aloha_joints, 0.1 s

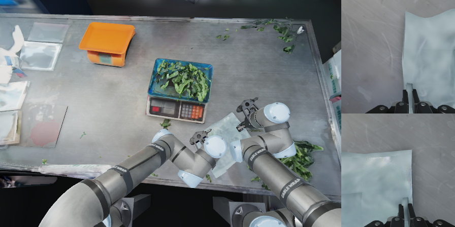R joints -76 -98 -136 -27 93 -19, 448 -316 27, 14 9 -99, 54 -84 0, 9. L joints -131 -106 -120 -44 90 -74, 278 -117 26, -1 1 -100, 54 -84 -1, 9. Camera 169 -7 942, 35 7 -93, 3 -100 -6
[-2.292, -1.854, -2.095, -0.774, 1.570, -1.294, 0.10, -1.331, -1.702, -2.372, -0.480, 1.626, -0.326, 0.10]

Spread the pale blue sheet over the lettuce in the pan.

[-2.286, -1.751, -2.031, -0.939, 1.570, -1.288, 0.00, -1.328, -1.565, -2.299, -0.685, 1.625, -0.322, 0.00]
